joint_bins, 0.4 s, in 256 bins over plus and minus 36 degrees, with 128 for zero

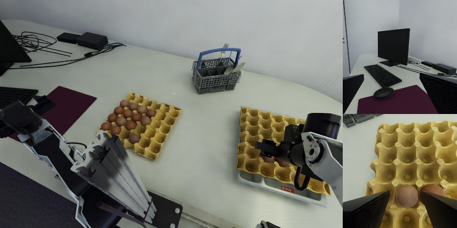R joints -4 61 40 -37 -5 -6, 271 -300 140, 50 4 -86, 6 -100 -1, 49. L joints 74 18 4 14 2 -3, 89 539 225, 34 94 -2, 94 -34 2, 88. Camera -61 -66 627, 58 22 -79, 35 -94 0

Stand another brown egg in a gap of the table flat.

127 134 111 150 129 129 142 128 128 128 128 128 128 255
